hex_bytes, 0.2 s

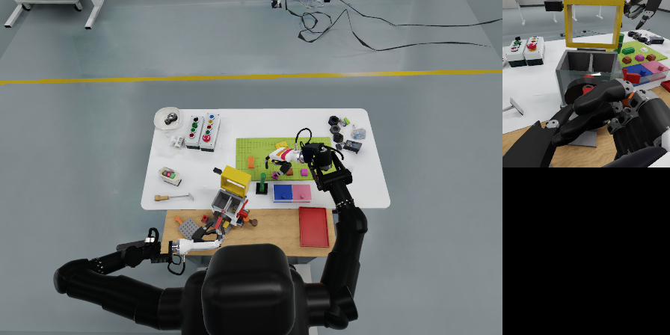R 87 989 479, -57 65 -50, -67 -1 74, 39, tips -71 107 181, -80 174 201, -69 120 145, -87 120 134, -108 124 126. L -132 1011 257, 32 42 85, 94 -1 -34, 30, tips -1 140 171, 4 194 183, 17 143 132, 32 153 122, 53 161 116. Camera 1193, 0 89 45, 100 0 0

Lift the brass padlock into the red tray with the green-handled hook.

8008008008008008009A58008008008008008008008008008008008008008008007FC7FF8028008008009CA800800800800800800800800800800800800800800800
